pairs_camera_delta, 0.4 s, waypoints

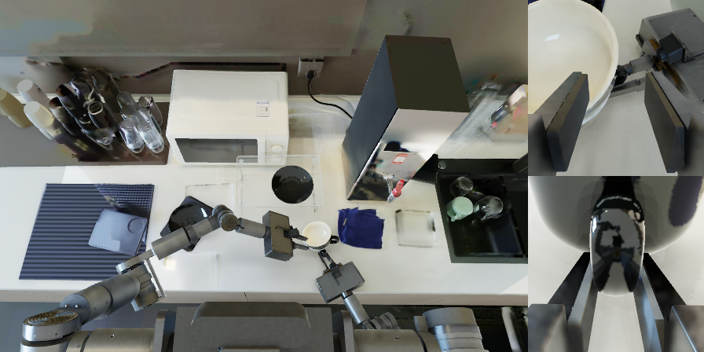R 220 293 1348, -42 -73 55, 91 -39 17, 15. L 140 234 1257, 84 30 46, 6 78 -62, 28. Camera 1368, 0 -42 -91

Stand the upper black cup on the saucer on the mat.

R: position x=+0 y=+0 z=+0 rotation rx=-0.1 ry=+0.0 rz=+0.0 grip=-15 | L: position x=+52 y=+15 z=+27 rotation rx=+2.3 ry=+2.8 rz=-1.6 grip=+1
